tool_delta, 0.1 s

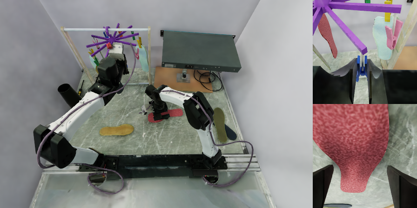R 68 838 445, 1 100 1, -27 -1 96, 85. L -157 502 565, 9 4 100, 100 0 -9, 14. Camera 856, 2 85 52, 100 -2 0

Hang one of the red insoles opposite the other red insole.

R499494509502500502501 L500500500500500500486
